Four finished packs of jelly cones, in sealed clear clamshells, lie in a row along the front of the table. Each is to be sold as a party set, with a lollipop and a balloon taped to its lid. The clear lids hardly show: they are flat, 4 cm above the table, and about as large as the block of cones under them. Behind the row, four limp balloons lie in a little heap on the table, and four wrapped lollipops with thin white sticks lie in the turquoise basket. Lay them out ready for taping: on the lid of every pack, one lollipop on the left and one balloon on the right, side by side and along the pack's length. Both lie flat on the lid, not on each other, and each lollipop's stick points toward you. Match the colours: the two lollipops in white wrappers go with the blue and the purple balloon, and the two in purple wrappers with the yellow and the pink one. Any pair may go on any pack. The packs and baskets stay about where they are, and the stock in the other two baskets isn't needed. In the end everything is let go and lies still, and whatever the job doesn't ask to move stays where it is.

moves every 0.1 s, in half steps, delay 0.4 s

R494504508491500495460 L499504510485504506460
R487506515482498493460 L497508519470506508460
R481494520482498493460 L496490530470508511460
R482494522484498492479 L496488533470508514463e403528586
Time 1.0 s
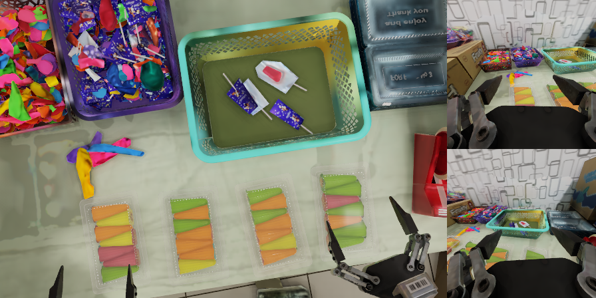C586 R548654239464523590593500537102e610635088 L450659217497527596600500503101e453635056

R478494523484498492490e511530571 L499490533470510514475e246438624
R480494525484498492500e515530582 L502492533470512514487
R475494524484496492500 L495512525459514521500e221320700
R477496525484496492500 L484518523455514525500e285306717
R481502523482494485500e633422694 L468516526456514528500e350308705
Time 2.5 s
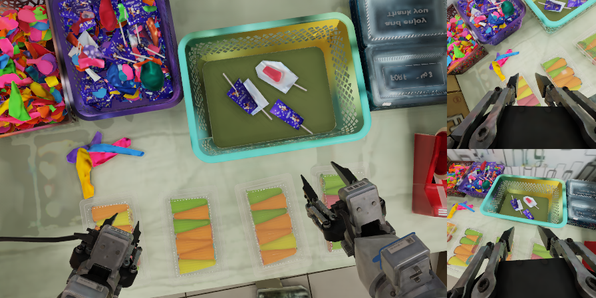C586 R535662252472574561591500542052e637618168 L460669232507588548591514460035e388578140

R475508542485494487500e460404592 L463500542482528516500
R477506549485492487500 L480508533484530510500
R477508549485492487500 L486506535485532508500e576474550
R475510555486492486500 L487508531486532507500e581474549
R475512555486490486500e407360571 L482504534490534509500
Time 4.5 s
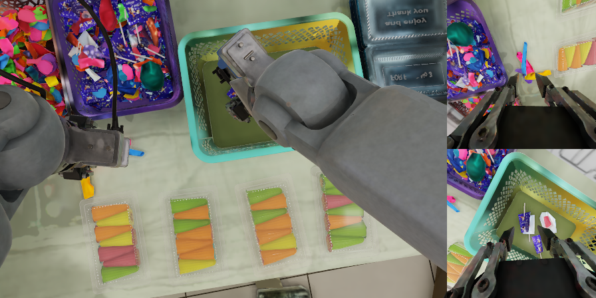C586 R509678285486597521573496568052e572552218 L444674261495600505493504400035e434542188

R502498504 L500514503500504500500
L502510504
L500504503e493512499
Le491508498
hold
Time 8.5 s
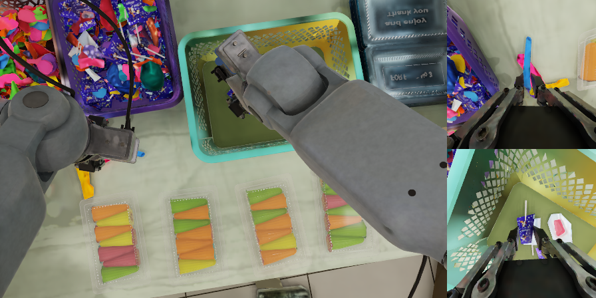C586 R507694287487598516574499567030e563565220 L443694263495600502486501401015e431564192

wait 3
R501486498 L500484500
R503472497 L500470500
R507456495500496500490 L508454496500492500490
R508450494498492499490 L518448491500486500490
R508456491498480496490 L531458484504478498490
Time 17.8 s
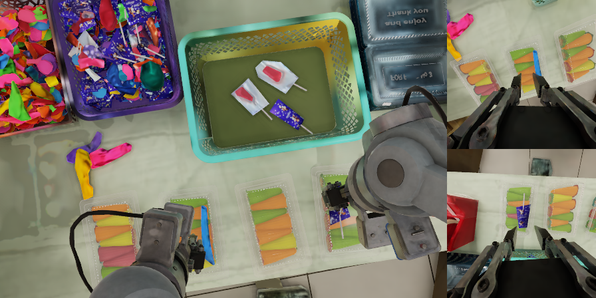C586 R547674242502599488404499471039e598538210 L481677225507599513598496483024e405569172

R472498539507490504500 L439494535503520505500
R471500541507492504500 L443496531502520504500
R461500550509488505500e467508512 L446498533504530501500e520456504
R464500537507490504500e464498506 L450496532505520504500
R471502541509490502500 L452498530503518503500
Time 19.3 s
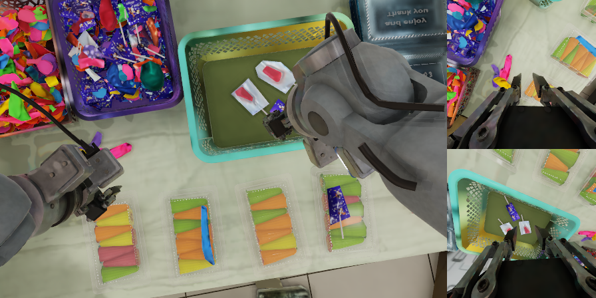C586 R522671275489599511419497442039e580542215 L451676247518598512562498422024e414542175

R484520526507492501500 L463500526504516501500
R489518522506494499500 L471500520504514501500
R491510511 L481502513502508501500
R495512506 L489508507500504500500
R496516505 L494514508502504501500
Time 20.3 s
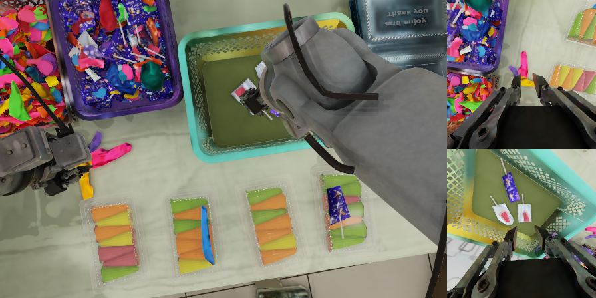C586 R512677287485597518425501434039e571549218 L440677256522597511539502408024e418546180

R502508501 L495504503
hold
hold
hold
hold
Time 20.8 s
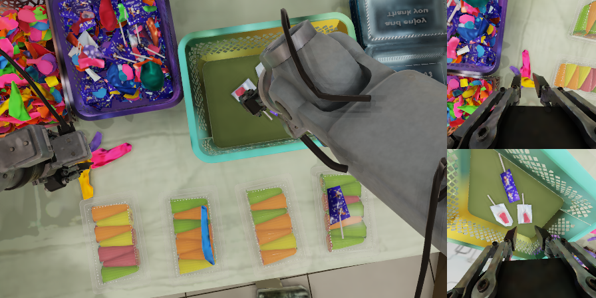C586 R512679287484597519426501433039e570552218 L438680258522597511536502407024e418549181

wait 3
R495526503500500500521 L505526504496502505516
R491546508498498499521 L510546506494502508516
R493550505498498499514 L513550503494502508511
R496538507 L507540504
R496530507 L506532505497500503500
R496526505 L505526504
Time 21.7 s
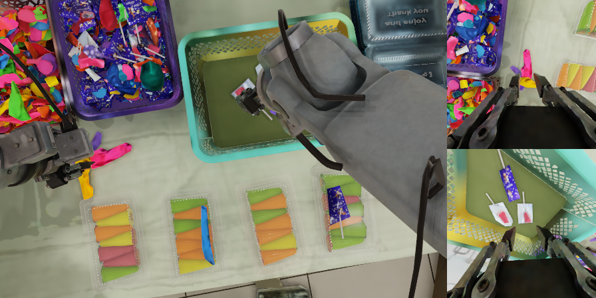C586 R511683288484597519426501433051e569554219 L439683259520597510535502406033e420550183

R498520506 L505520504
R499516504 L502516504499498502500
R499508502 L503510503
R499508502 L504510501e494514498
R497512503 L502512501e491518498
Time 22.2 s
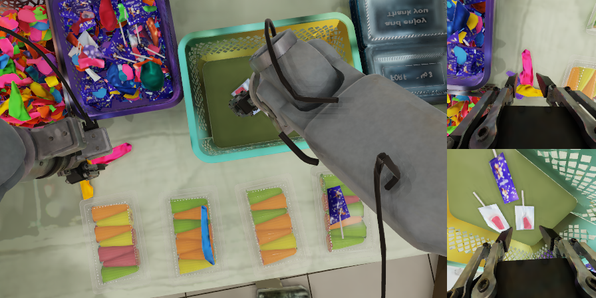C586 R510692290485597518427501432059e565562220 L441692259517598506534500406039e425558188

R499516502e502524501 L504514501
R499514502e504522501 L503514500
R499506502 L502508501
hold
hold
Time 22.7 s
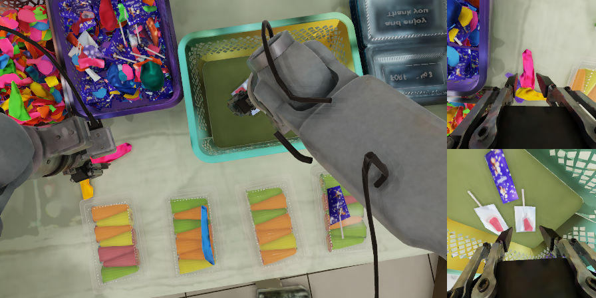C586 R509695290485597519427502432059e564565220 L441695260516598506534500406039e425561188

hold
hold
R502500501498500499460 L500500500500500500461
R500500500498500499460 L500500500500500500461
R496500499500500500460 L500502500500500500473
R498500499500500500460 L500500500500500500473
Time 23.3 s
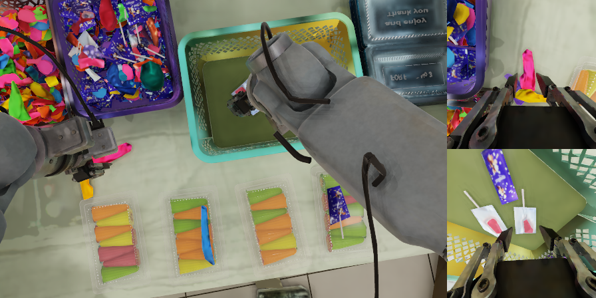C586 R509696290485597518427501432059e564567220 L442696260516598506535500406039e425562188

R498500499500500500460 L500500500500500500473
R498500499500500500460
hold
hold
hold
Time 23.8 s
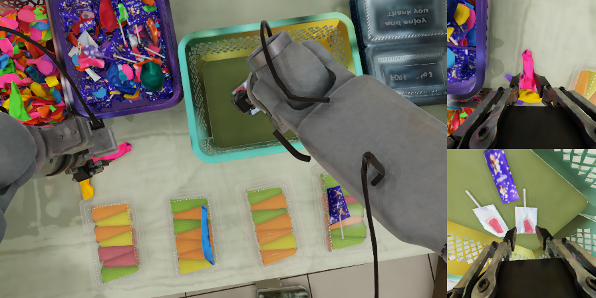C586 R509696291485597518426502432041e564567220 L442696260516598506535500406028e425561188

hold
R501488496 L497484497
R504474495 L494466498
R508454496 L492452491499490502490
R511442496500504500490 L493448481499480502490
R510440491500506500490 L502462476499478502490
R509446489502508501490 L507476480499480502490
R506456490502506501490 L510486482498484499490e478486482
R505466491500504500490 L506488487500488500490e480490483
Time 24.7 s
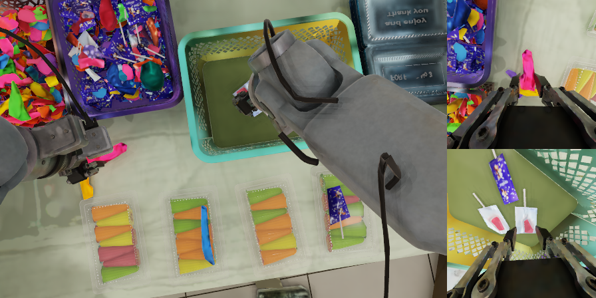C586 R510690289485597518426501433041e567562220 L441690258515599506539500408028e423557186

R504472495500504500490 L505488491500490500490
R504482501 L508490494
R503492503 L504492493500490500490
L503492490500486500490
R503498503 L506490487500488500490
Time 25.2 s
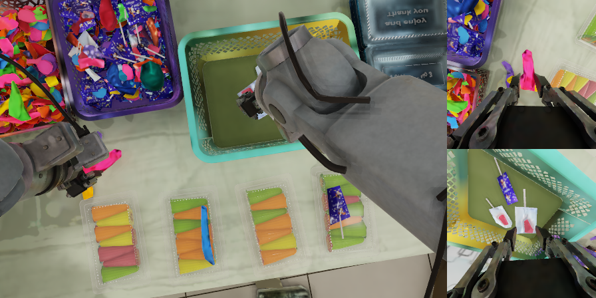C586 R512679286486597519422501437041e571553219 L441685253513599507554499416028e418551182

R503498503 L506490487500488500490e507474498
R503498503 L507490488500486500490e511472499
L499492489500490503490
L498496490
L498498496
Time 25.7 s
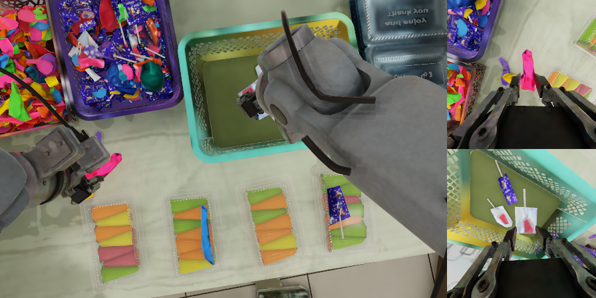C586 R512678286486597519422501437041e572551218 L442684251512599508562499421028e417549180

hold
hold
hold
hold
hold
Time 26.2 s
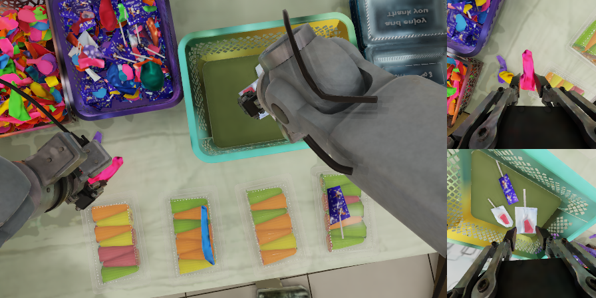C586 R512678286486597519422501437041e573550218 L443683249511599509566500425028e417546179

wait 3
R503480487501506498490 L506496484500484500490
R507460472501510498490 L510494466499468502490
R504462449502510501490 L519494459498468499490
R504478433502512501490 L524494462498472499490e506470492
R503492434498508499490 L517494473500478500490e523464504
R500494435498506499490 L507494472500480503490
R502496432500510500490 L506498468500474503490
R503500437500508500490e529492493 L510498469499480502490e517474501
R501500436500508500490e532500496 L516496472500480500490e526466503
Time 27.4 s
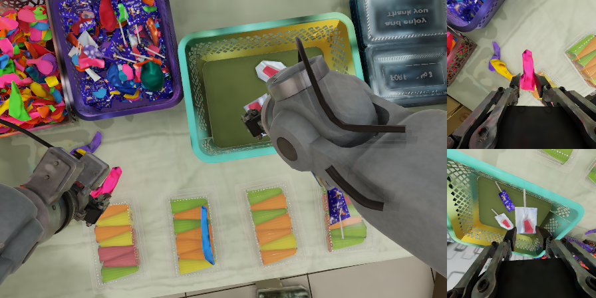C586 R514671276489597522416503446041e578542216 L445682242508599511584499445028e415542176

R499502426499512502490 L506494471500474503490
R498504433499508502490 L507498470499478502490
R501502436500508500490 L512496471500478500490
R504500430500510500490 L512494471503474500490e509478495
R500500438499506502490e521508499 L512496473503480500490e513478497
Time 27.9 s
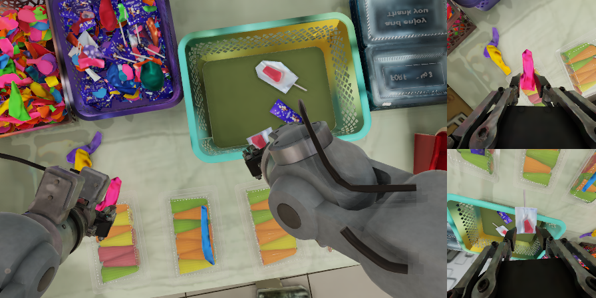C586 R515670262491597524411503454041e583538214 L447681236504599513594501466028e418536175

R502506439500508500490e523516504 L507498470502480501490
R502514429502512501490 L510498466502474501490
R498514431499508502490 L512498471500478500490
R501528443497508500490 L513498472501478498490e469514482
R500538456500510500490 L512496473503476500490e457524477
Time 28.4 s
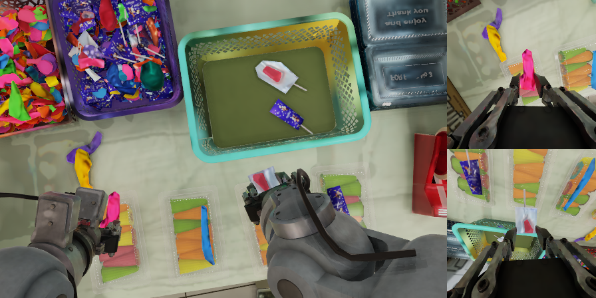C586 R516670247493596526407504463041e587537213 L449680229501599515599501488028e418532173

R502542454498508499490 L518500469501478498490
R502538473e498540514 L519508474501484498490
R502536491e504540511 L512514476501488498490e468536489
R499530502499502502490 L509516476500488500490e459546484
R497524503 L513512482500490497490
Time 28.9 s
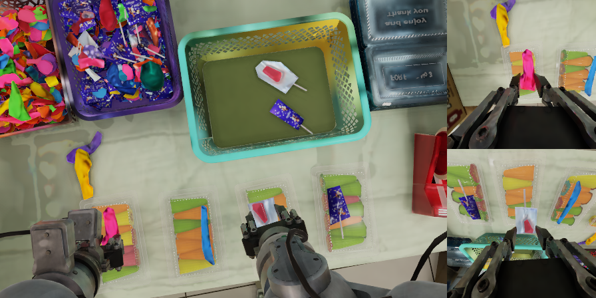C586 R516675234495596528404503472041e586541214 L450679222497599516599501511028e413534169

R497518503 L514512493
R500516503 L504514498e480536493
R502516504 L503516503e474544491
R500516503e505522504 L503516503
R500514503e506524505 L503514503
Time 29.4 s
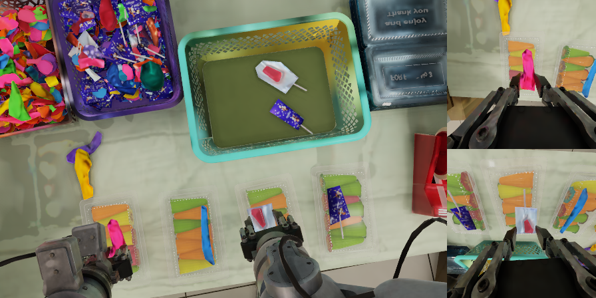C586 R516682232495596527404503473041e586548217 L452681217496599516597500522028e407541167

R500510500 L500508503e490522497
R500504500 L503504503e491518495
L504502501
hold
hold
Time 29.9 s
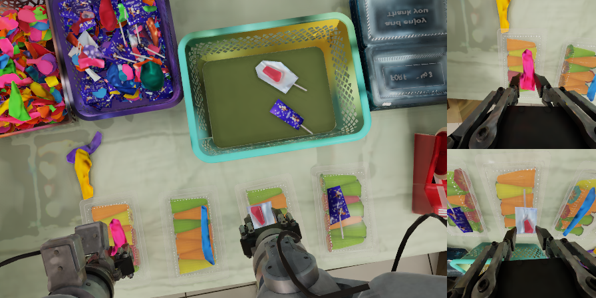C586 R516685233495596527404503473041e586551217 L452685218496599516597500523028e404547166

hold
R500502500500500500514 L500500500502500501514
R500502500500500500510 L500500500500500500510
R500502500500502500508 L501500498500502500508
hold
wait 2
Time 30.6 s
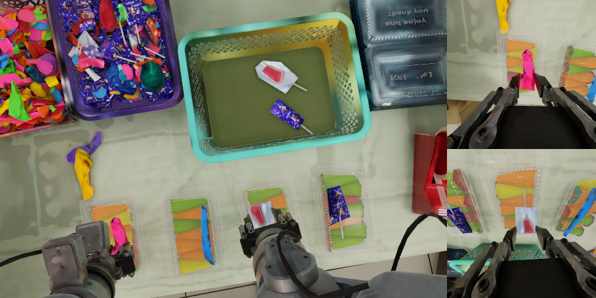C586 R516685233495596527404503473045e586552217 L453685218496598517597500523032e403549166

hold
R501484496 L501492498
R502470491 L500484497
R503446500498492499500 L497474497e479508475
R508432506497484497500 L497470497e475512471
R504452511501490498500 L504482501
R506472534500490500500 L497486510
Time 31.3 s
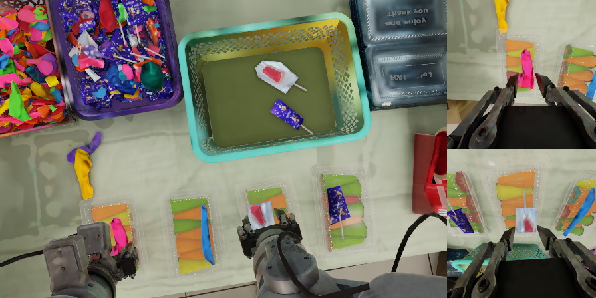C586 R516684232496596527403503474050e587551217 L453684218496598517598500522037e402549165

R512478551497484497500e528494492 L486484520
R517472574498486496500e528494492 L481482529e484516484
R511482571497486497500 L479484535502500501500e483524486
R511490577497484500500 L476490538
R516494578498486499500 L474492541
